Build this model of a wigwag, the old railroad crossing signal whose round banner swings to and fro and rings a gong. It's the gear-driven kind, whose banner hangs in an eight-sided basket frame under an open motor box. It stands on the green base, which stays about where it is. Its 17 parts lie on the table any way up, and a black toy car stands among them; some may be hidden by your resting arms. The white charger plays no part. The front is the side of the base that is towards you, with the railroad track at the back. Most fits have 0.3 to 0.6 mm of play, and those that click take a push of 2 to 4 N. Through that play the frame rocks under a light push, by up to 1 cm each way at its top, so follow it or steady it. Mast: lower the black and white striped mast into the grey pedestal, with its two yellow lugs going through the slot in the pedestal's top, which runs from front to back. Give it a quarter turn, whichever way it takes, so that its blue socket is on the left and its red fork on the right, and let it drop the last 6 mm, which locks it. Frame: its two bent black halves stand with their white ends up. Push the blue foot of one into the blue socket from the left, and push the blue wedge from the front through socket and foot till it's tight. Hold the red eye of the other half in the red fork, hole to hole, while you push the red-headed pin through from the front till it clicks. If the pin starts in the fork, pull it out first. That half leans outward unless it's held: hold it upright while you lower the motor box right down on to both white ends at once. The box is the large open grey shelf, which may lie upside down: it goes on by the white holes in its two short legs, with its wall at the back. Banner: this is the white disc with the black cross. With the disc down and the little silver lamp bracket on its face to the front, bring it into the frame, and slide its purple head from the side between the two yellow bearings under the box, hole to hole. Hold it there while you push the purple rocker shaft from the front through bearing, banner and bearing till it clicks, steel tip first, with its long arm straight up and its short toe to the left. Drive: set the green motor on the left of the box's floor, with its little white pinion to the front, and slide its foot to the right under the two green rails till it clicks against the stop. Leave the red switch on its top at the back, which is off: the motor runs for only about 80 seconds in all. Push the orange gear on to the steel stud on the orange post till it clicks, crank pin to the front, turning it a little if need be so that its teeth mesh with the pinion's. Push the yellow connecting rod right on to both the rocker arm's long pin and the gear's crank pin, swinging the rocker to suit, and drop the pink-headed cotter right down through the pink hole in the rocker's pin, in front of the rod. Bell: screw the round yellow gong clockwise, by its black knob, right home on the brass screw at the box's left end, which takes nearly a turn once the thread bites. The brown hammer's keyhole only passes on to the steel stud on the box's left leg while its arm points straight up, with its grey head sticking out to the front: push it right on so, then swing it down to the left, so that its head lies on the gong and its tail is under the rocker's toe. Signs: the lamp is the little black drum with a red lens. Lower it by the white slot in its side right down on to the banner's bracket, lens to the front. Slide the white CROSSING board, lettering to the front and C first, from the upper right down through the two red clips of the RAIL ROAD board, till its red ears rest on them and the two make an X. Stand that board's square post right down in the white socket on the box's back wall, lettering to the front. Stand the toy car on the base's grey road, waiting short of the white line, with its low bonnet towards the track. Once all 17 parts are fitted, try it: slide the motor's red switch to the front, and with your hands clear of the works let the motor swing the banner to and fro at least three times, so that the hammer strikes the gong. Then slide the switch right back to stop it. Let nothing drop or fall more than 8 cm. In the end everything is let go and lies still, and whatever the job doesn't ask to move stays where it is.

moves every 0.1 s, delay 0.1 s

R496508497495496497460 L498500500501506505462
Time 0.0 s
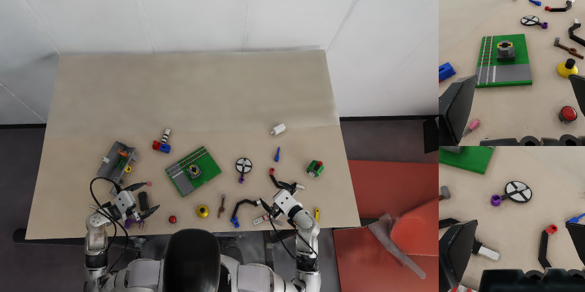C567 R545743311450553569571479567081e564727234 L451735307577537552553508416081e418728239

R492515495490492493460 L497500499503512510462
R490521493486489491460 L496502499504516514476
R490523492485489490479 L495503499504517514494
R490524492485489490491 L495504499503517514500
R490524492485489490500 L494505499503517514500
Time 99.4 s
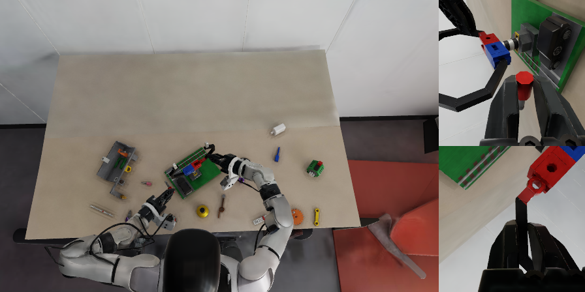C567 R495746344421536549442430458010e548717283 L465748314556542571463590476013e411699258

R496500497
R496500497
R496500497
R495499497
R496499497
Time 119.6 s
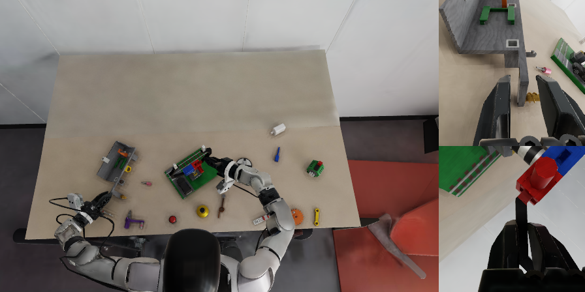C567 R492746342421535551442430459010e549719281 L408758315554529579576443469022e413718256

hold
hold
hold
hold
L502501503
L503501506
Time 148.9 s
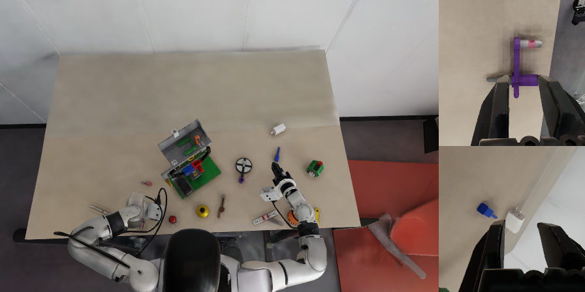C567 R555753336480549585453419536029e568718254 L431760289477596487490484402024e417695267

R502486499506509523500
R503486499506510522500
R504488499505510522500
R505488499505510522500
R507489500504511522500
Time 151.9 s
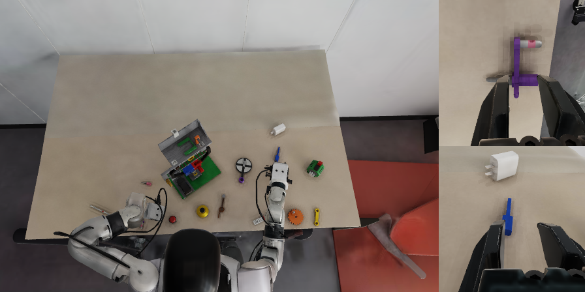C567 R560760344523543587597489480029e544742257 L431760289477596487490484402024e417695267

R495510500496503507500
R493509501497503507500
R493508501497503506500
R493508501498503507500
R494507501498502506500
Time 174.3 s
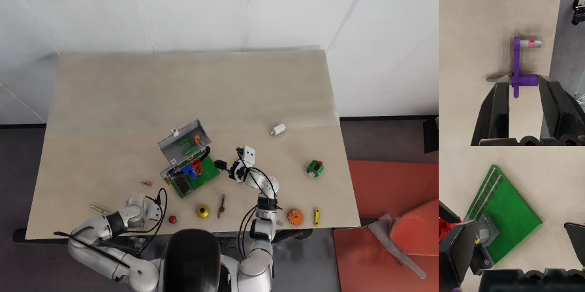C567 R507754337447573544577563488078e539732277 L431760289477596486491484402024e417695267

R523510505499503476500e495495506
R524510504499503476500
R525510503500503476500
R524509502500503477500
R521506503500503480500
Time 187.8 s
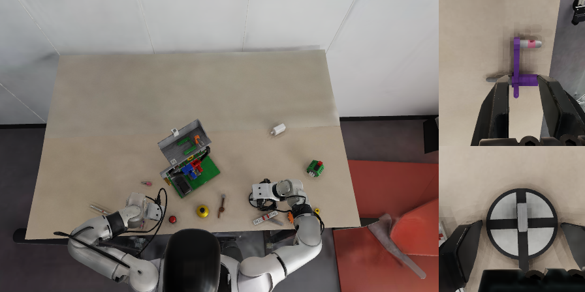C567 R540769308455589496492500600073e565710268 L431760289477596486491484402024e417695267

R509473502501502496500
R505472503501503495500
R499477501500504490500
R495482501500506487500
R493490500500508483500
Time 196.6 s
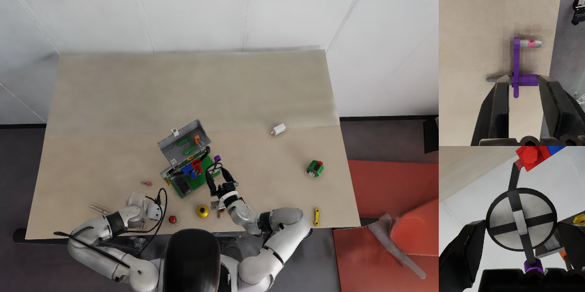C567 R499738328454513588421449466063e556707280 L431760289477596486491484402024e417695267

R488493496508493499490
R489495495506494499490
R488497494506493498490
R488498494506493498490
R489498494507493498490
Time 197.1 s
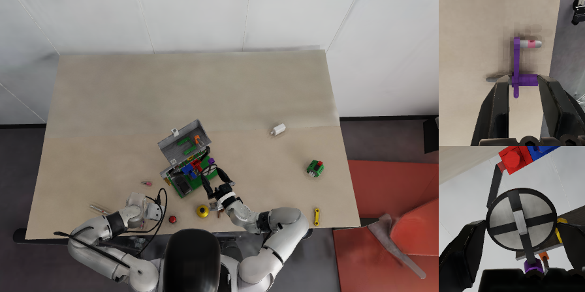C567 R496736327448507585422454456063e555708280 L431760289477596486491484402024e417695267

R489497494507493499490
R492498495505495499490
R495498497502497500490
R496498498
R497498498
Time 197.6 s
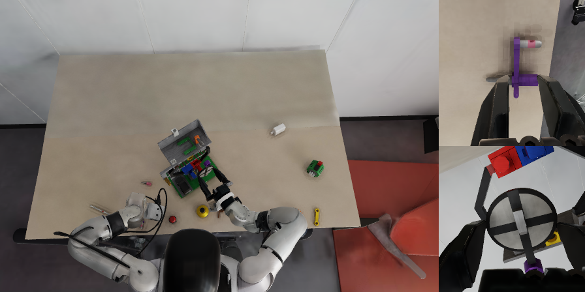C567 R493736326443503582424459449063e555709281 L431760289477596486491484402024e417695267

R497498499
R497498499
R498498499
R498499499
R498499499
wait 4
L497499502501500501500e500499499
L490495509506500503500e498496496
L479489519512500505500e496492491
L467482529518499509500e494488486
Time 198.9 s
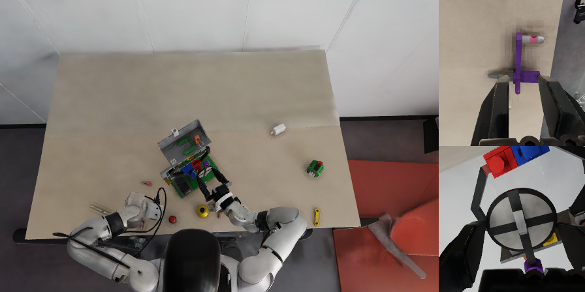C567 R493736326442503582425459449063e554709281 L429759290476597490491487401024e417694266

L457474534523499511500e493487481
L448466536527499514500e492487475
L441459534530499515500e491488469
L439453530532499516500e492493465
L437449522533499516500e493499461
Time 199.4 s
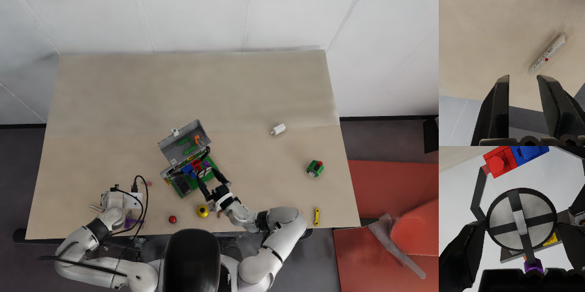C567 R492736326442503582425459449063e554709281 L405744307458586530494530405024e413690254

L440450514532499516500e494508459
L444460503529499514500e495519459
L450479492524498512500e498528463
L459490489522499509500e501534467
L473499494522502507500e504541474
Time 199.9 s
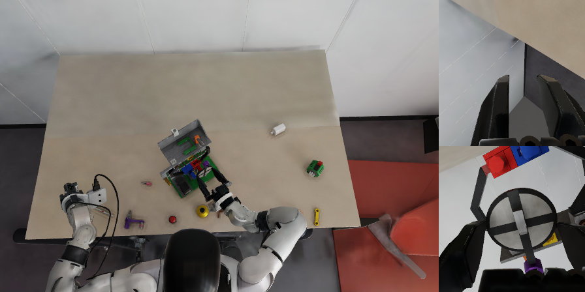C567 R492736326442503582425459449063e554709281 L380725310444553563491572431024e411698236

L486510498520504504500e507545481
L500519507519507502500e510548489
L514524515517510500500e513547497
L526525523516512499500e515545504
L536522529515514499500e516541509
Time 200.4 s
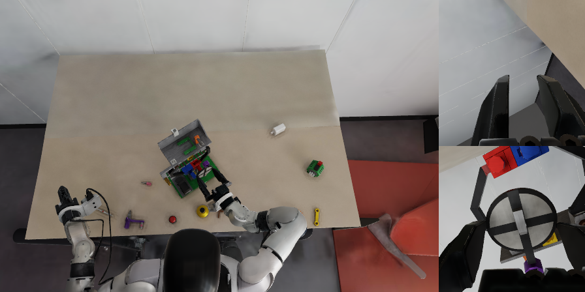C567 R492736326442503582425459449063e554709281 L379732311448533579492590457024e415717230

L542518532514514499500e516535513
L544512531512514499500e515528514
L541506528511513499500e513522513
L534502522508511500500e510515511
L523499515505508501500e506508507
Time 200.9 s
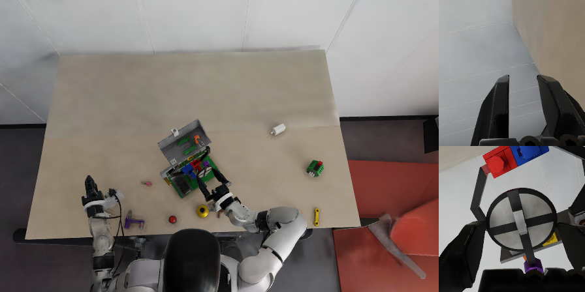C567 R492736326442503582425459449063e554709281 L397740325466517593493598480024e422732235

L513498507503505502500e502502503
L506497503501503502500
L504496502
L503496501
L503496501
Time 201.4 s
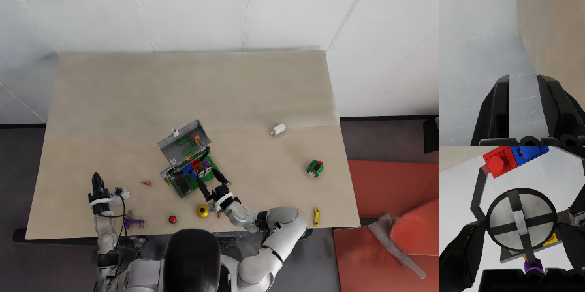C567 R492736326442503582425459449063e554709281 L400740326469515594493598482024e424734236

L503496501
L503497501
L502498501
hold
hold
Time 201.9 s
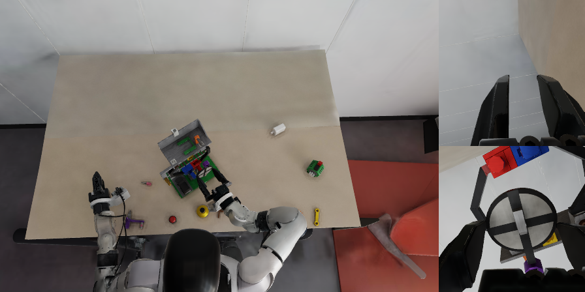C567 R492736326442503582425459449063e554709281 L400740327470514594491598482024e423733236

hold
L506499495493500500500
L511500490485499499500
L514499486480499500500
L514498485480498500500
L513500484480498500500
L513502484480498499500
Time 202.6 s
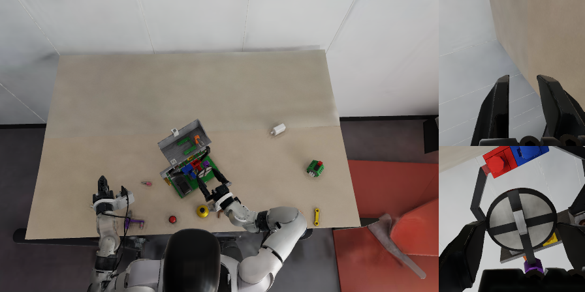C567 R492736326442503582425459449063e554709281 L407740321470540587490589456024e420729235

L512504484479498499500
L513505484479498500500
L514507484479498500500
L513508483479498499500
L513510483479497499500
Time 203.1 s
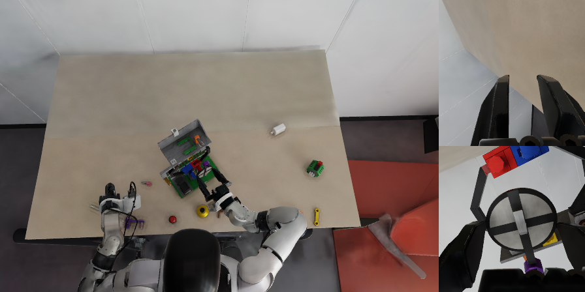C567 R492736326442503582425459449063e554709281 L413743313469565569489570429024e415724240

L513511483478497499500
L513512483478497500500
L513514482478498500500e490476523
L513516481478498499500e489461526
L514518480477497498500
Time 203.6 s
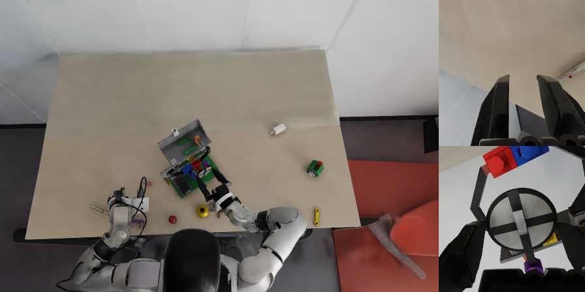C567 R492736326442503582425459449063e554709281 L419745307466582546487545412024e412716251

L516523478476495496500
L515525477475495497500
L512527474473495499500
L511528472471496500500
L508528471472495501500
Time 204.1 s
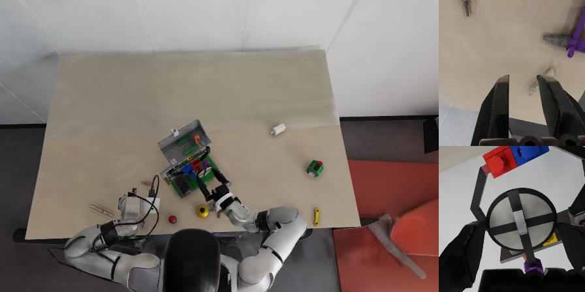C567 R492736326442503582425459449063e554709281 L427750302468592523489520403024e412703264

L506525474476495501500
L504520479481496501500
L503514486486497501500
L503510492490497501500
L503507495492498501500
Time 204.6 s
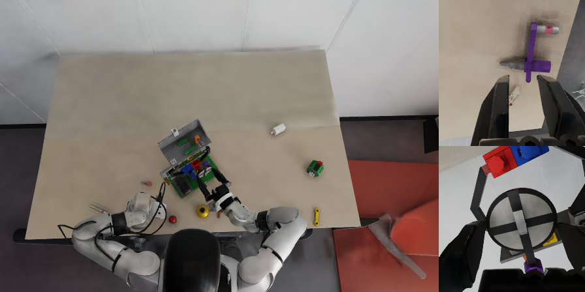C567 R492736326442503582425459449063e554709281 L430758292466594494491491401024e416701272

L502506497493498501500
L503506498494498501500
L503506498494498501500
L502504499496498501500e506495510
Le504493507
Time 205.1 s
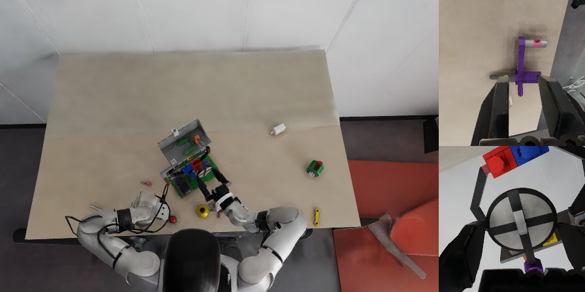C567 R492736326442503582425459449063e554709281 L432761290465592484492480402024e418702276

hold
hold
L500499503
L501499504
L500499503
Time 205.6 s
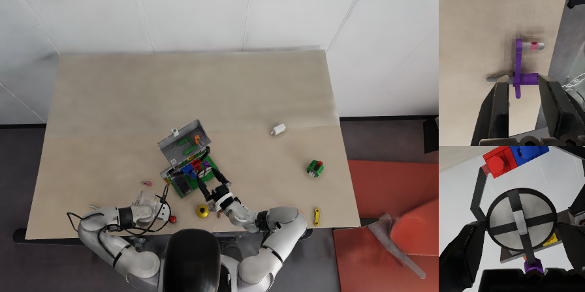C567 R492736326442503582425459448063e554709281 L432761290465592482493479403024e419701277

L500499502
hold
hold
hold
hold
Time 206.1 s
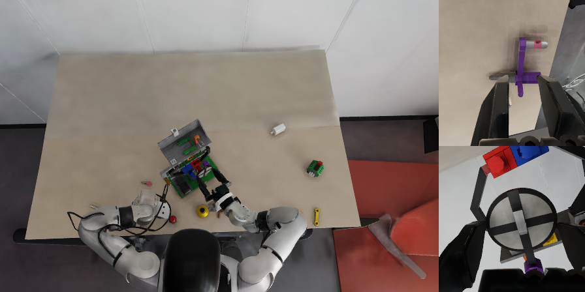C567 R492736326442503582425459448063e554709281 L432761290465592483493479402024e419701278

L499503500
L498506499
L498507498
L498507498
L498508499e501497501
L498507499e501495502
L497507496
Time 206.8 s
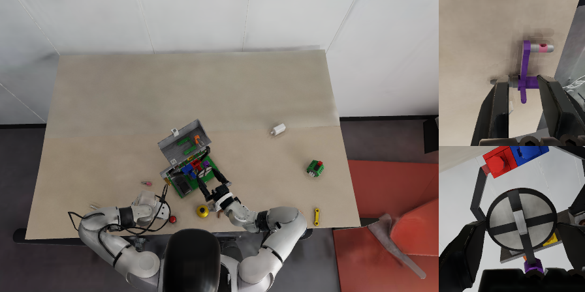C567 R492736326442503582425459448063e554709281 L431764291465592484493481402024e419702277

L497509494
L498507497
L498507497
L498507498
L498507497
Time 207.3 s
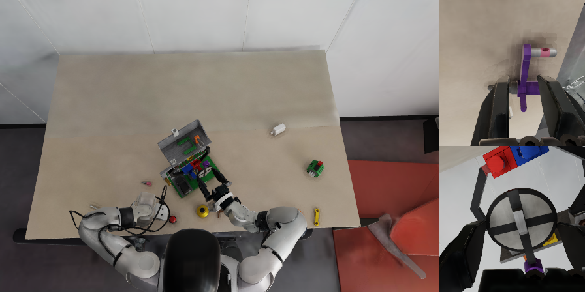C567 R492736326442503582425459448063e554709281 L430767289464592483494480402024e420702278

L498505498
L499504498
L500503498
L500502499e501497501
hold
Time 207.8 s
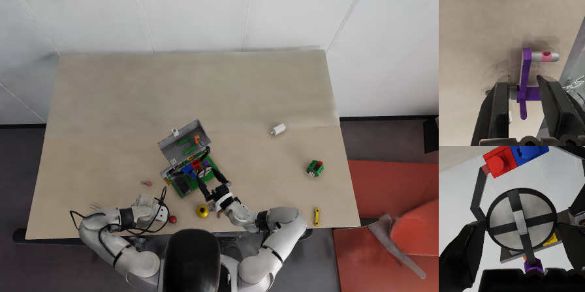C567 R492736326442503582425459448063e554709281 L429768289465592483493480402024e419703277

L499501498
L499502497
hold
hold
hold
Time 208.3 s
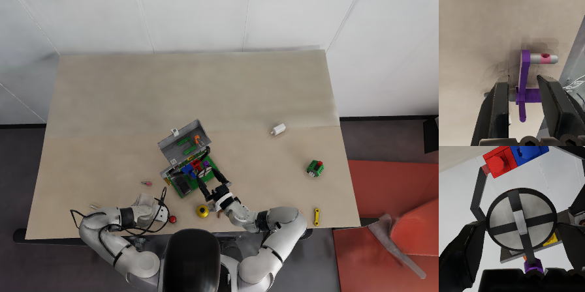C567 R492736326442503582425459448063e554709281 L429769289465592483493479402024e420702278

L500500500499500500476
L500499500499500500476
L500499500500500500488
L501499500500500499495
L501500500500500499495
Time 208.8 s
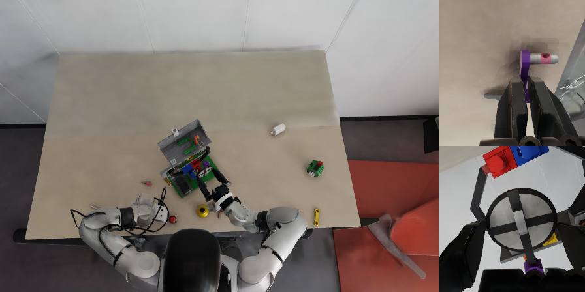C567 R492736326442503582425459448063e554709281 L429769289465592482493479403005e420702278

L501500500500500500495
hold
hold
hold
hold
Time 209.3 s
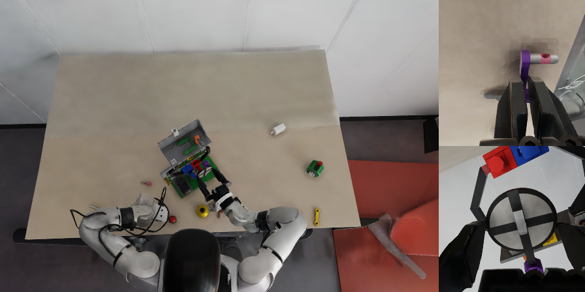C567 R492736326442503582425459448063e554709281 L429769289465592482494478403005e419701277

R495501507 L502488501500500498495
R490501514501500499490 L503476501501499497495
R486501522 L507466502503497492495
R486500525 L512465501503496489495
R492500518 L517463504505494485495
R499500511 L520463506506493482495
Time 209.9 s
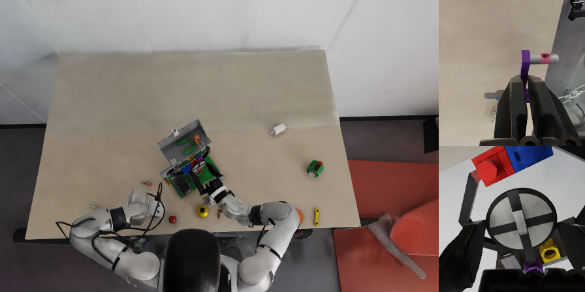C567 R487736333441503581425460447063e550710284 L432755290476596486497484401005e416694272

R501499505 L514476504504495487495
R500498503 L516476506504495486495
R500498502 L517471508506494484495
R501498502 L519464511508491481495
R501498502 L520463512508491480495
